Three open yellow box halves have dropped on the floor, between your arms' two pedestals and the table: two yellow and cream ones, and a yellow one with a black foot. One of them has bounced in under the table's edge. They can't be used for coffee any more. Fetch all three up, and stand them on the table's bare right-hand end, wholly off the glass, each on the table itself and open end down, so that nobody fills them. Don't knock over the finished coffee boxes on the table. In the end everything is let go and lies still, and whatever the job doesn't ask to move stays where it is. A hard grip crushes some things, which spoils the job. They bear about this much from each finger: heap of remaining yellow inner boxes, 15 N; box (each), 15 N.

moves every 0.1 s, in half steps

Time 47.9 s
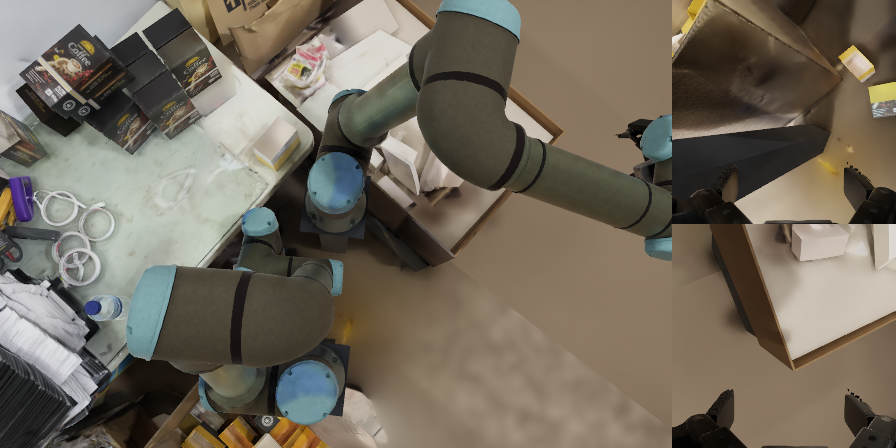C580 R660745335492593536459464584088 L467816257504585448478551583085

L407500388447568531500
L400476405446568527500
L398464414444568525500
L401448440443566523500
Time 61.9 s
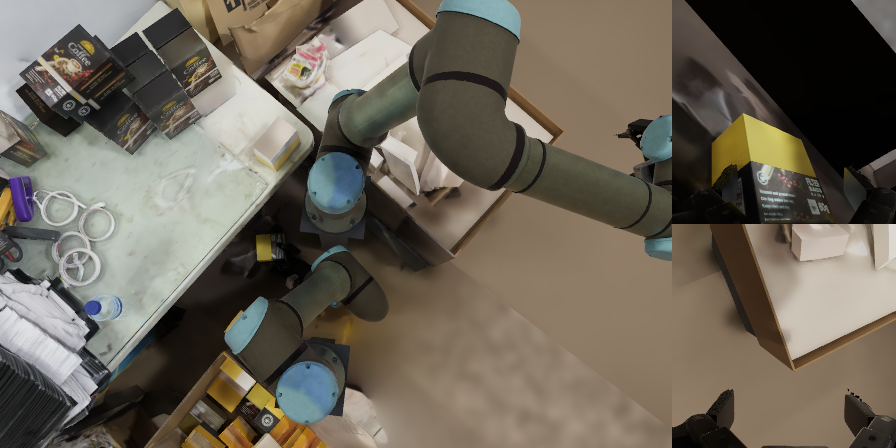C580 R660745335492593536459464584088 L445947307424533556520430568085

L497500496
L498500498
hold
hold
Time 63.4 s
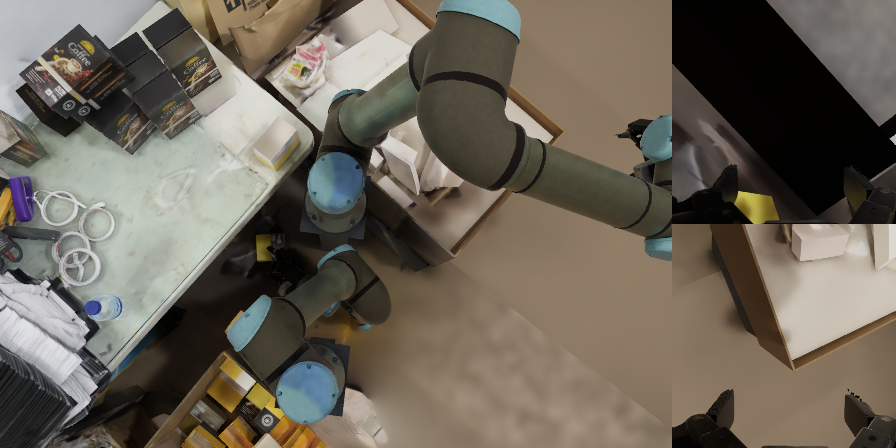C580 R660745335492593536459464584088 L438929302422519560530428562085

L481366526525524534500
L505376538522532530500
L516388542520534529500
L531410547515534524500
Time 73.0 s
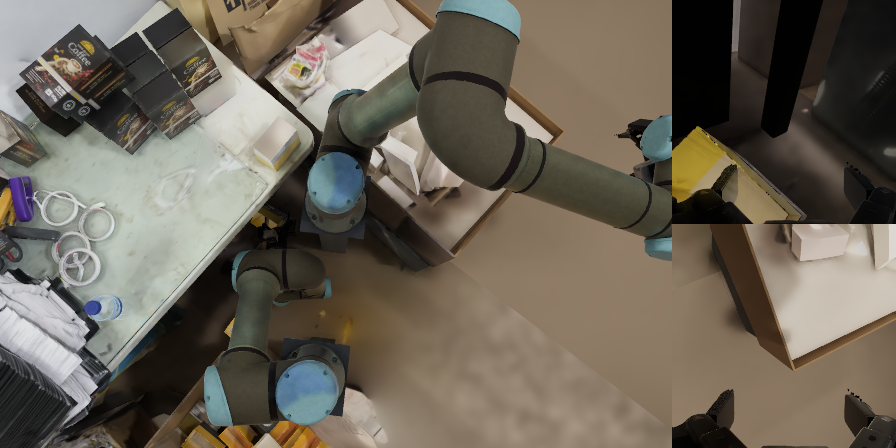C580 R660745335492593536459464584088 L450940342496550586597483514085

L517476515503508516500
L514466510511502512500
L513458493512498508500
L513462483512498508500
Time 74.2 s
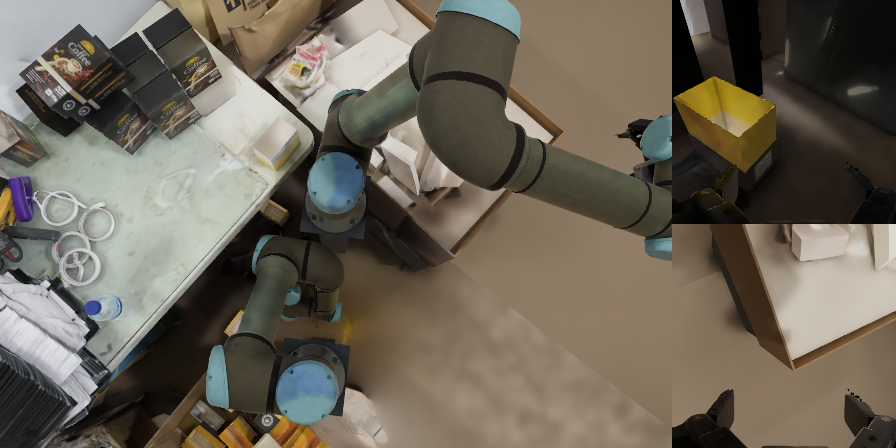C580 R660745335492593536459464584088 L463944326497562578600498505085

L511532492488504502500
L506514497
hold
hold
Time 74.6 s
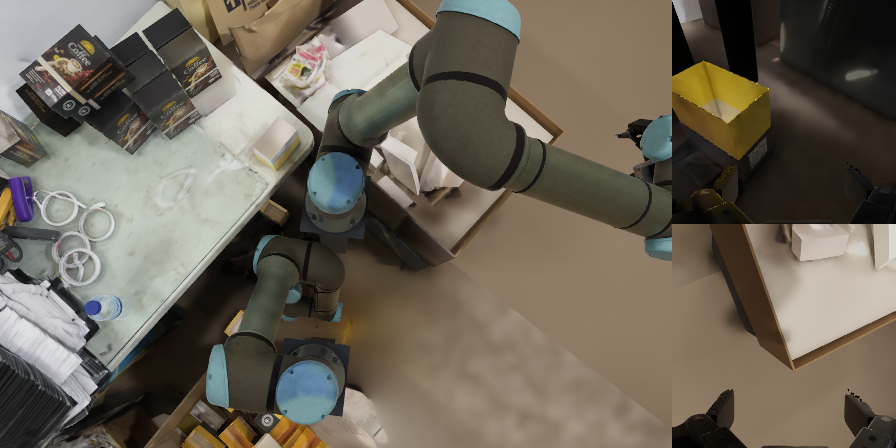C580 R660745335492593536459464584088 L464947326498565576600499503085

hold
L504508497499512504500
L509516496496524511500
L513526493495538515500
L515532493494544520500
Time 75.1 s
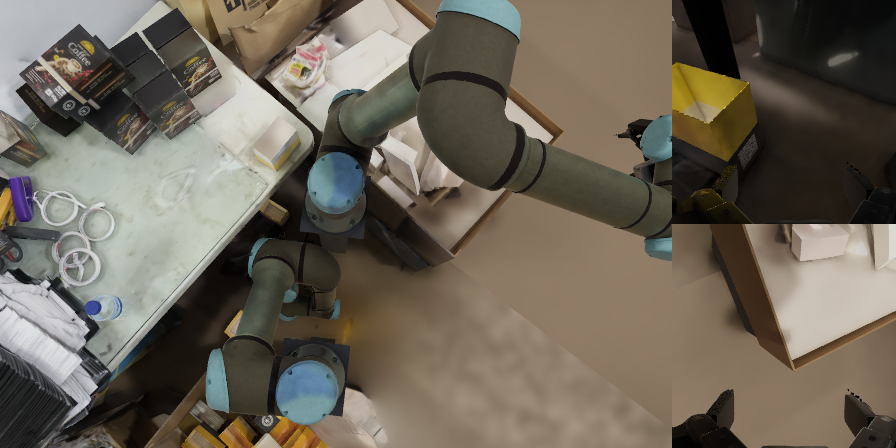C580 R660745335492593536459464584088 L466950325506567574599506487085

L511534496493540518500
L513534502492532514500
L509530513493510503500
L506524519491492496500
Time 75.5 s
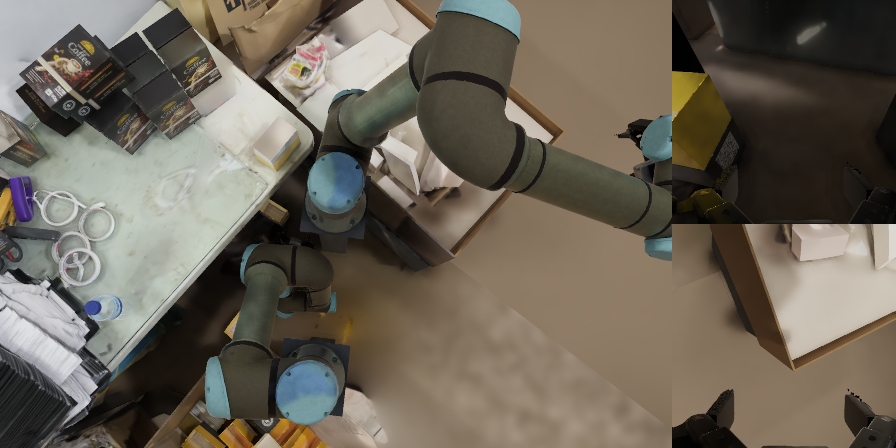C580 R660745335492593536459464584088 L467955326513570570594513470085

L503516524492472489500
L501510526493462485500
L500504531497460484500
L495502529499460484500
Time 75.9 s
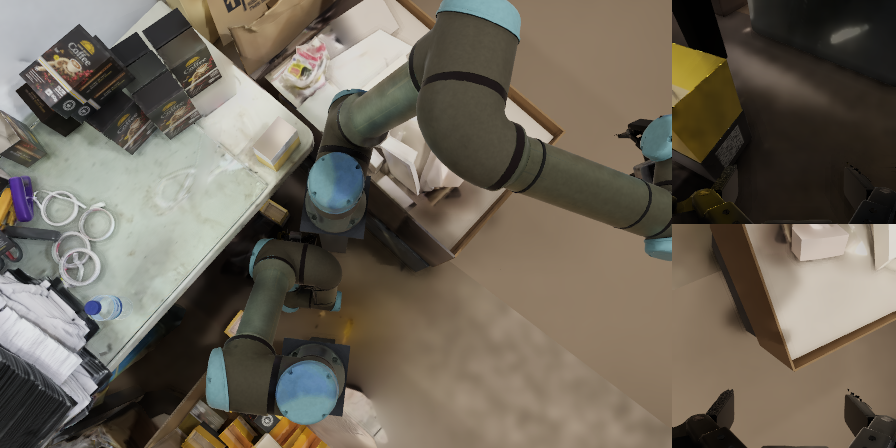C580 R660745335492593536459464584088 L467958330503573568600502493085

L492500530499462486500
L490500531499460484500
L484500532501462485500
L479500528502464487500
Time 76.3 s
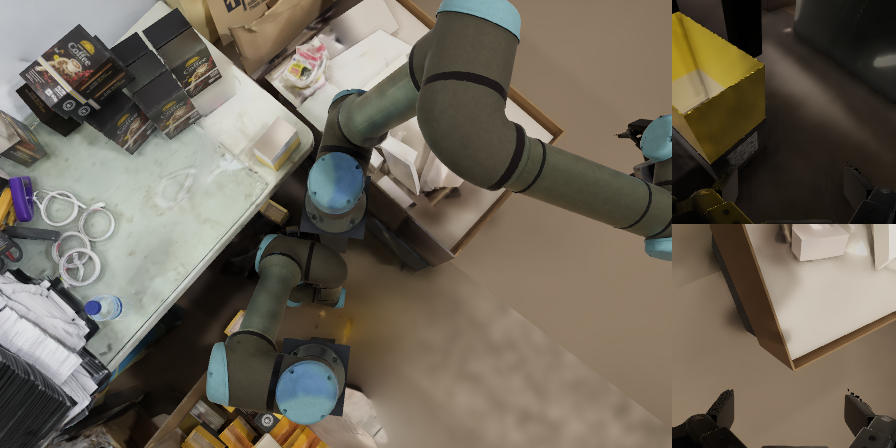C580 R660745335492593536459464584088 L466958335494573568599494515085

L470500526504474497500
L465502521501484504500
L461500522501490506500
L461502518498490502500
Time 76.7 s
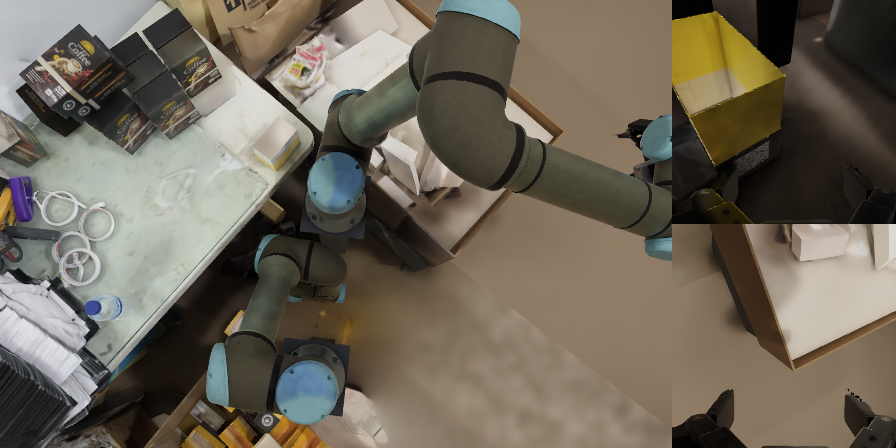C580 R660745335492593536459464584088 L459959339485573567596494528085

L464498525500488500500
L467498529502486500500
L469498528502488502500
L469500528502490502500
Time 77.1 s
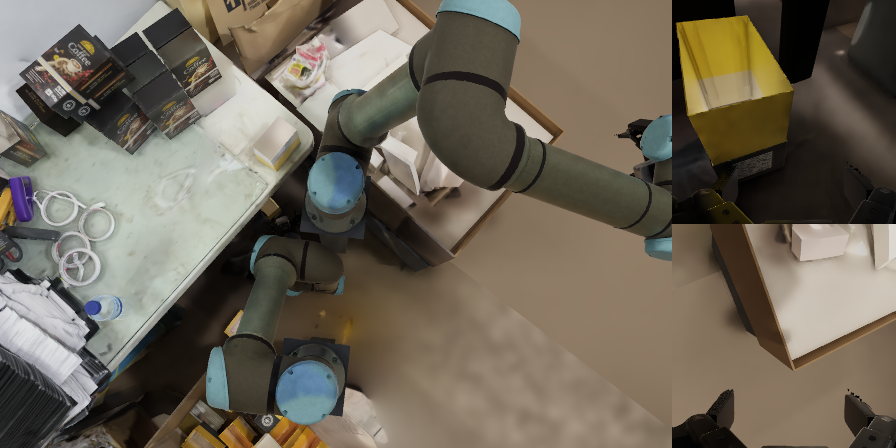C580 R660745335492593536459464584088 L453958344479572566593494536085

L468504523501494504500
L468504524501498506500
L477496507502494508500
L484490493503486507500
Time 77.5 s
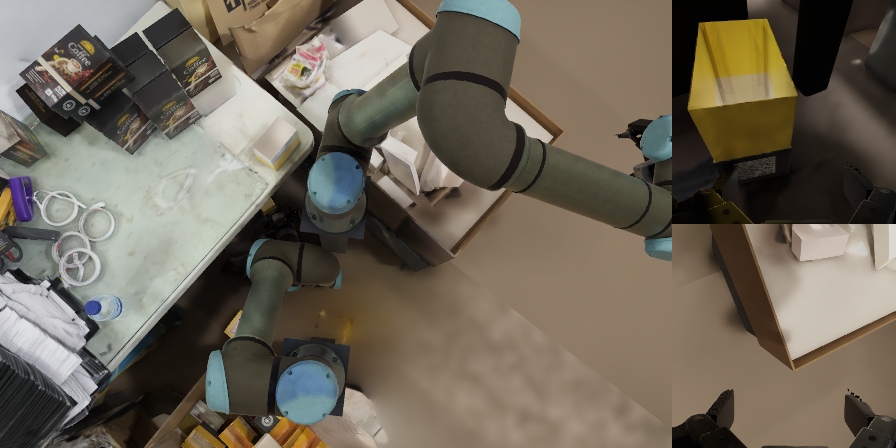C580 R660745335492593536459464584088 L448959348476571566593497538085

L480484483505480507500
L470482494505480507500
L461484497503484506500
L462486503503488504500
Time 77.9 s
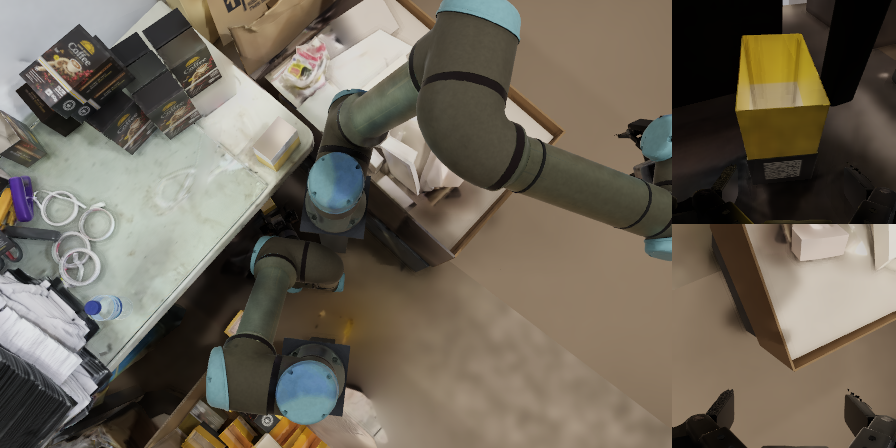C580 R660745335492593536459464584088 L442956345464568564587500549085

L474492503500494502500
L490496502
L501498504
hold
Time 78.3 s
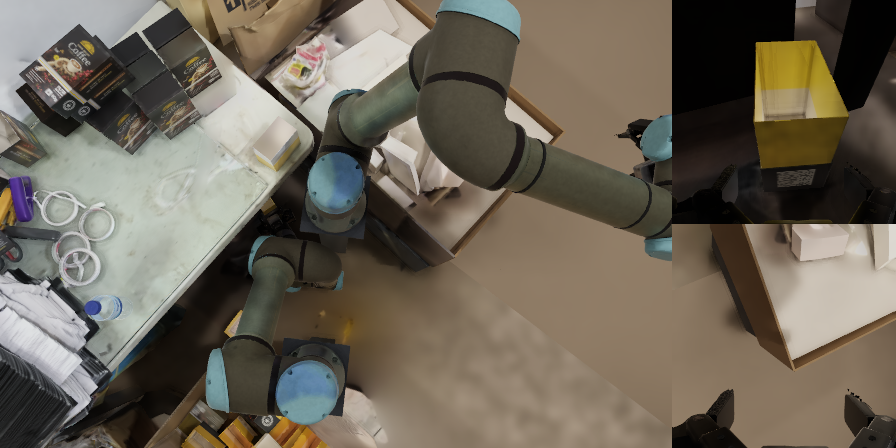C580 R660745335492593536459464584088 L440955345462567563586500551085

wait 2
L498502513502494502500
L496504521504490501500
L492508524504490501491
L489512518502494502491
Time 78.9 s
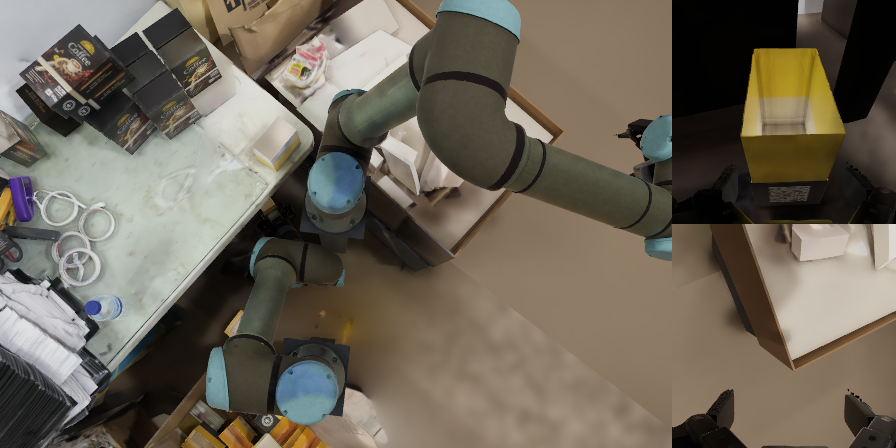C580 R660745335492593536459464584088 L439956349459566563583500555081

L489512516500496502491
L488512512
L491508504
L496504499
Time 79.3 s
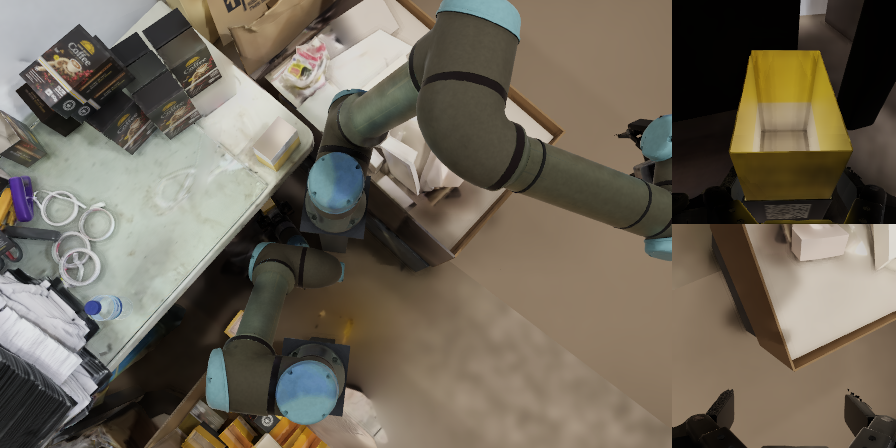C580 R660745335492593536459464584088 L438957352457565563583500556076

L499502496
L499502496
hold
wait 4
L497500496
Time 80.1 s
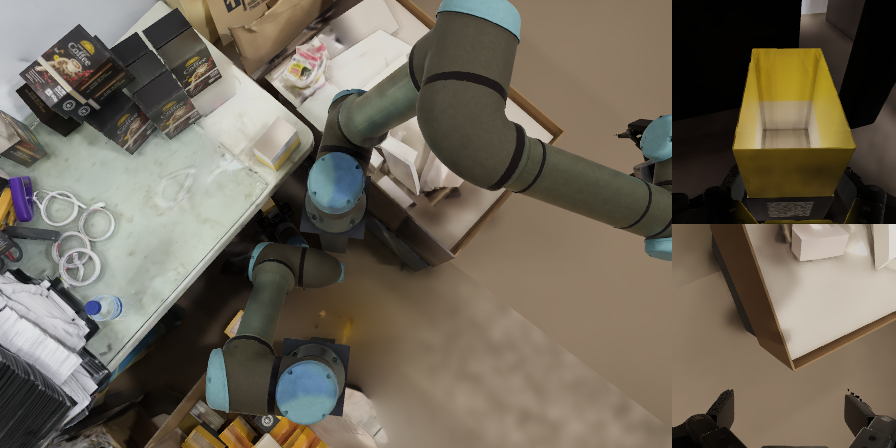C580 R660745335492593536459464584088 L437957351457565563583500556076

L497500496500500500484
L500500498500500500484
L500500500500500500484
hold
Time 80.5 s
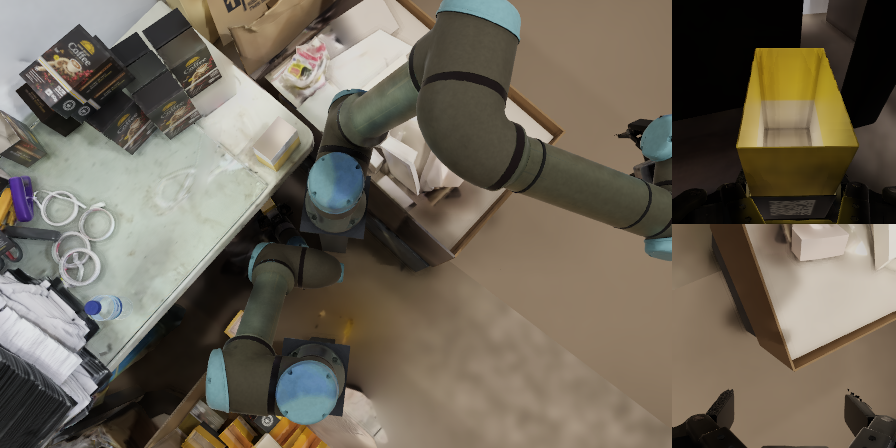C580 R660745335492593536459464584088 L437957351457565563583500556060

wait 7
L500496500
L500492500
L500488502
L501486506
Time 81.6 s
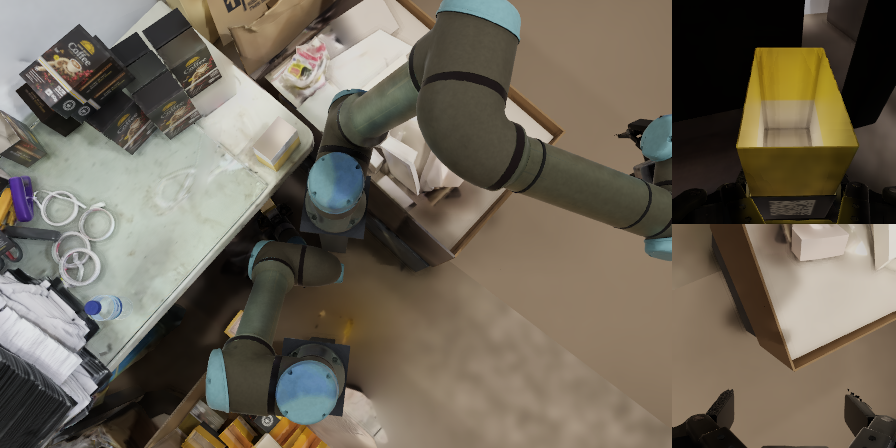C580 R660745335492593536459464584088 L437956351457566562583500556060

L501490504
L501494504
L501498504
L501498504
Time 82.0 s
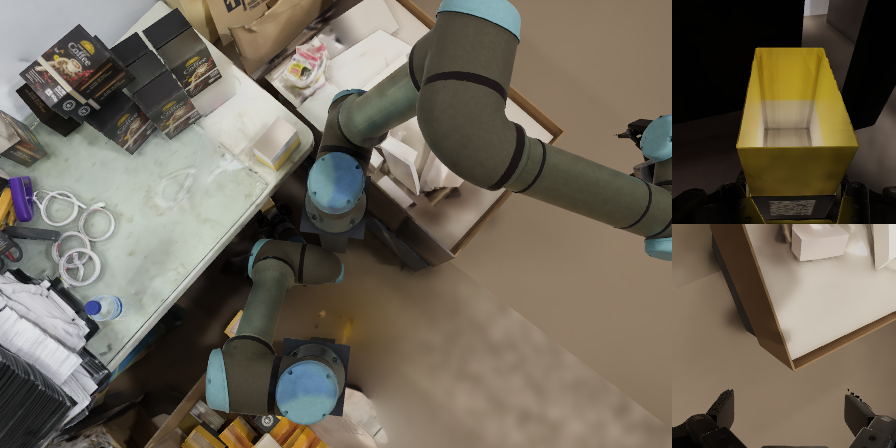C580 R660745335492593536459464584088 L437956351457565562583500556060

L501498504
hold
hold
L502486491
L504474481504498501500
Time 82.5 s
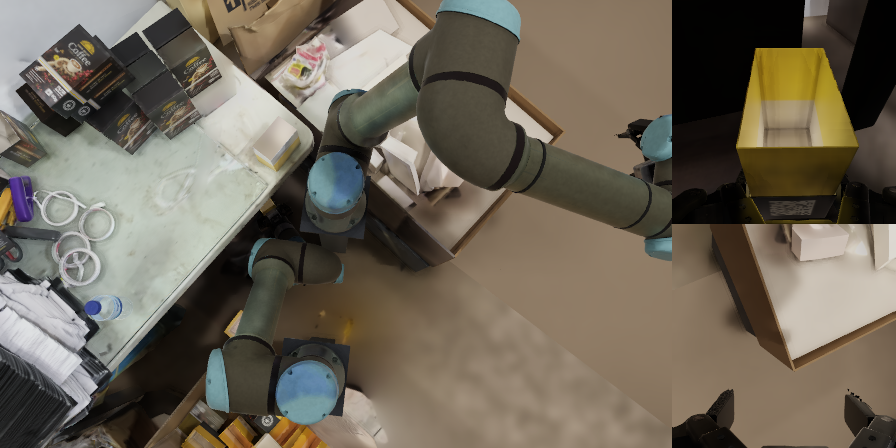C580 R660745335492593536459464584088 L437954350457565562583500556060

L504460458512490508500
L501456443519486513500
L509442433525484515500
L518434433532484516500
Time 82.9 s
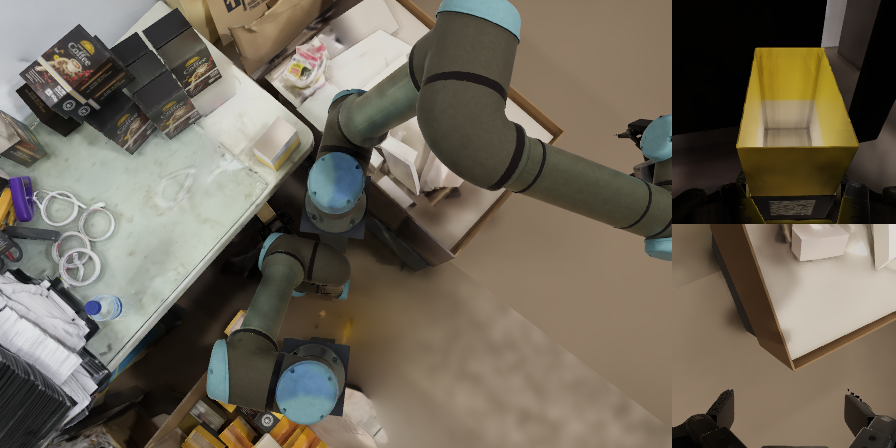C580 R660745335492593536459464584088 L438945340447553566578499563060

L529424441538486515500
L530424443541488514500
L529418448543488510500
L525416450545486510500
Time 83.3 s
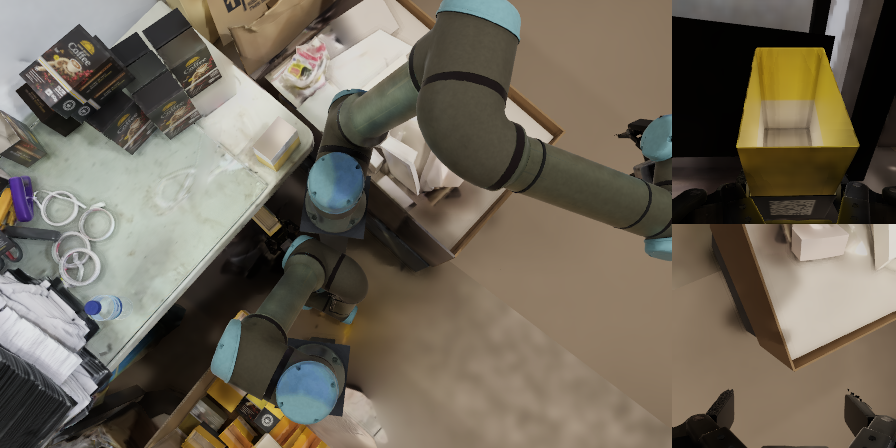C580 R660745335492593536459464584088 L444930330438530572572487568060

L518408456546484507500
L514406457546482507500
L507404452548478505500
L504406446546476505500
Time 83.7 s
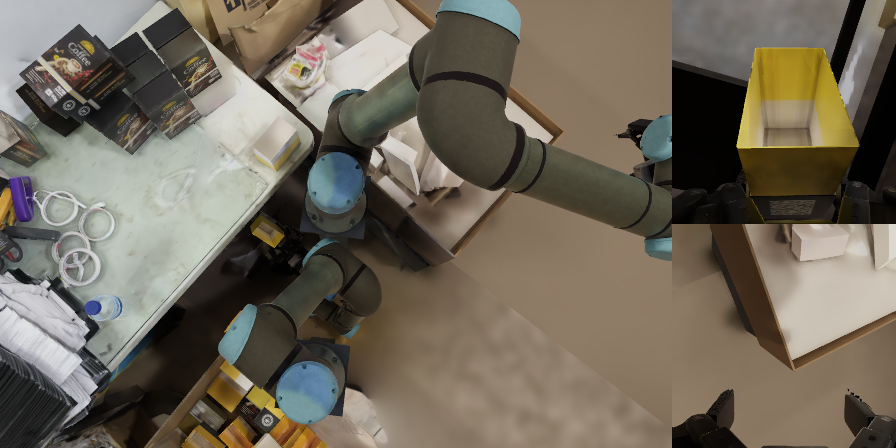C580 R660745335492593536459464584088 L446913321428505569565470570060

L506408446545478503500
L504444458527484501500
L503448451526482499500
L506438446531484500500
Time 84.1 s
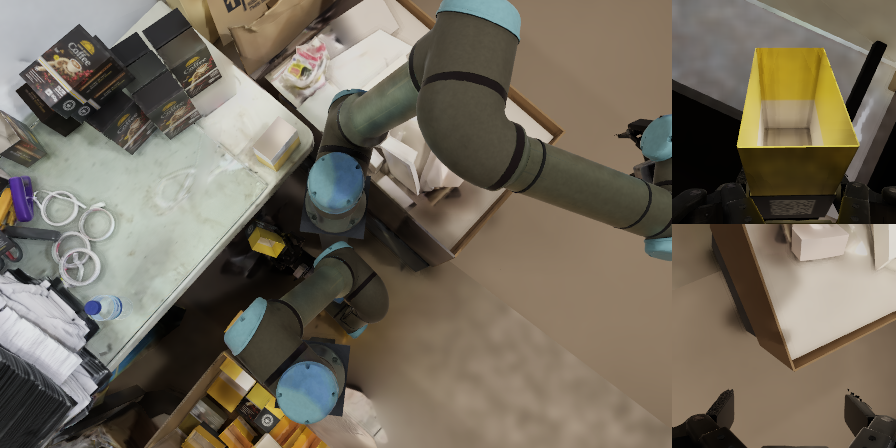C580 R660745335492593536459464584088 L447900312420490560557455569060

L516418436542482498500
L524416444540486496500
L529410448540488496500
L530392454538492495500
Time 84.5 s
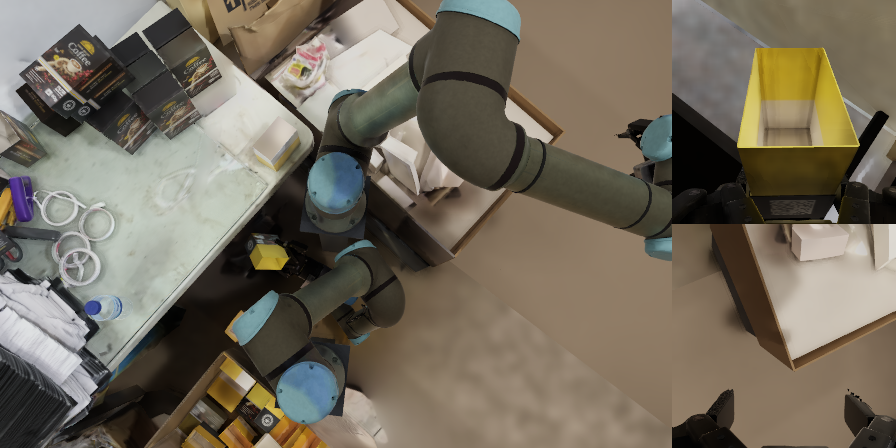C580 R660745335492593536459464584088 L450886303416479549551440562060

L530380455538492495500
L526368464536494495500
L525368471534496496500
L522368479531498494500
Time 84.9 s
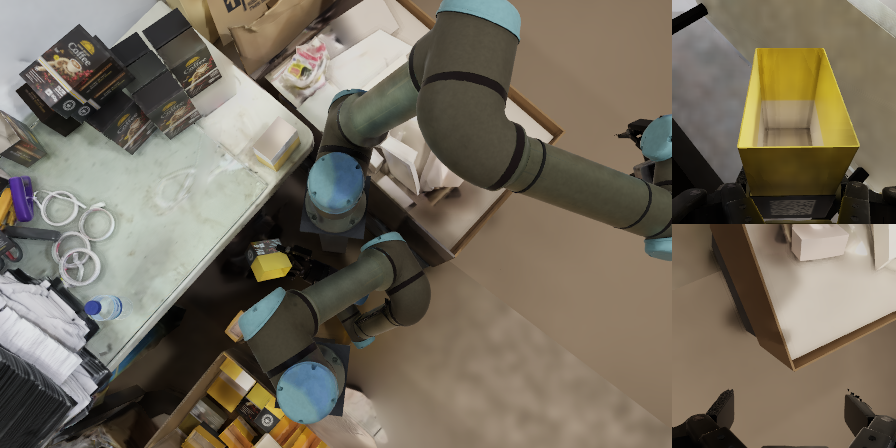C580 R660745335492593536459464584088 L455860295413471539546424546060

L525368483529498492500
L522370486529496492500
L522372486529494490500
L511370482529492490500
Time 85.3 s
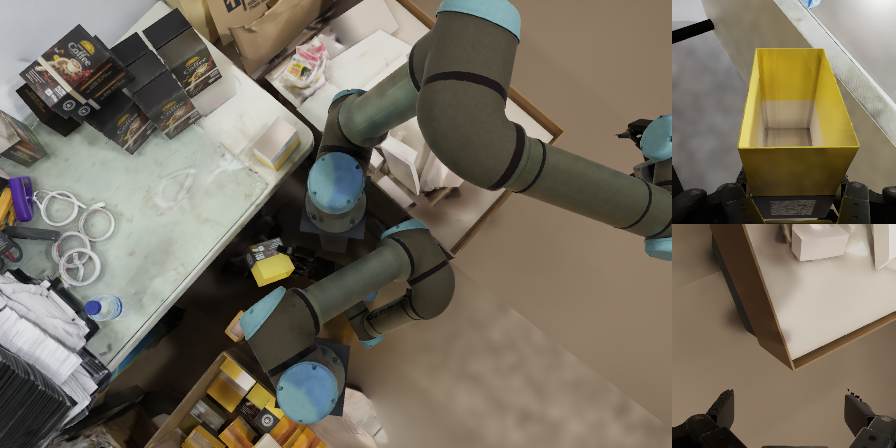C580 R660745335492593536459464584088 L459836292410469531541415532060

L504368479527492491500
L493364475527492493500
L489366474526492495500
L483366473526494495500
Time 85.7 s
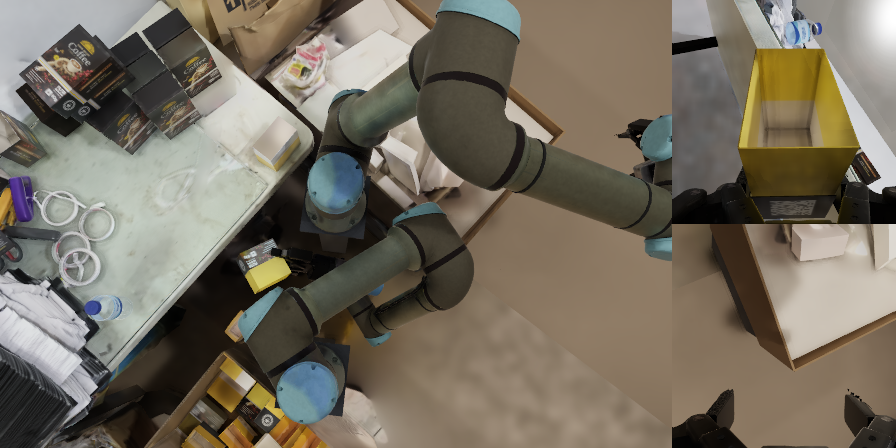C580 R660745335492593536459464584088 L458811288408468522536409519060

L481368473524494495500
L478368480521498494500
L477366484521498494500
L475366497521504492500
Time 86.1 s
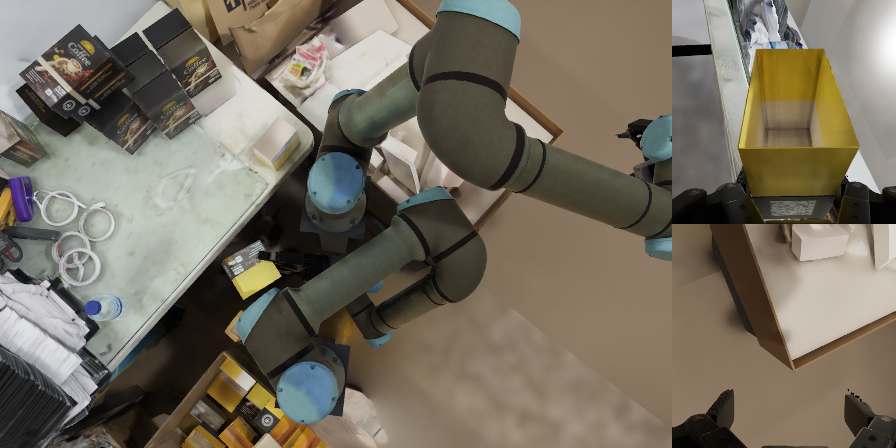C580 R660745335492593536459464584088 L453786284406469516532406507060

L475368507520508490500
L478374533519518484500
L480380553522522479500
L478398567520526478500
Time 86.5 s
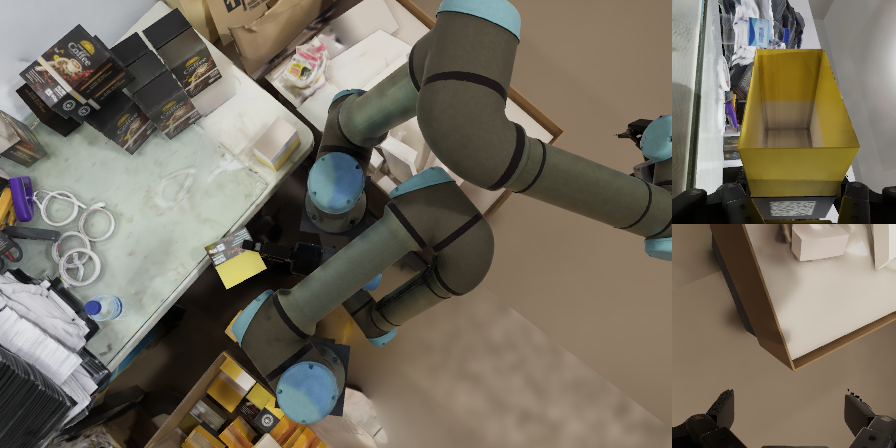C580 R660745335492593536459464584088 L449763291405476523522403491060

L475412570514524479500
L475440558507520484500
L476456543502512489500
L485482519499506496500
